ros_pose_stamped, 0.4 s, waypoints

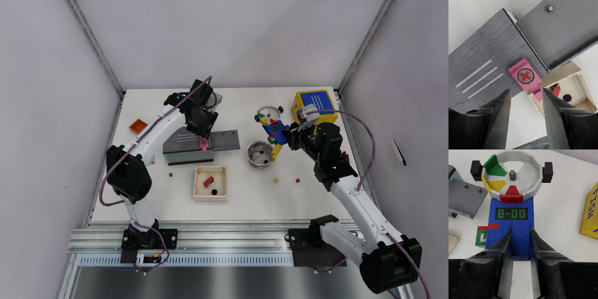R 320 -191 255, 87 42 -25, 44 -90 -1, 16. L 353 109 190, 37 -21 -90, -48 -88 0, 36. Camera -177 15 966, 51 2 -86, 0 -100 -2
right_pose: {position: {x: 0.3202, y: -0.1906, z: 0.2552}, orientation: {x: -0.770, y: -0.175, z: -0.598, w: 0.139}}
right_gripper: {position: 0.0159}
left_pose: {position: {x: 0.3534, y: 0.1090, z: 0.1897}, orientation: {x: 0.945, y: -0.243, z: 0.212, w: 0.056}}
left_gripper: {position: 0.0355}

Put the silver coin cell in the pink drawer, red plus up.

right_pose: {position: {x: 0.3201, y: -0.1905, z: 0.2550}, orientation: {x: -0.770, y: -0.175, z: -0.597, w: 0.140}}
right_gripper: {position: 0.0000}
left_pose: {position: {x: 0.3086, y: 0.1329, z: 0.1981}, orientation: {x: 0.929, y: -0.057, z: 0.358, w: 0.076}}
left_gripper: {position: 0.0365}
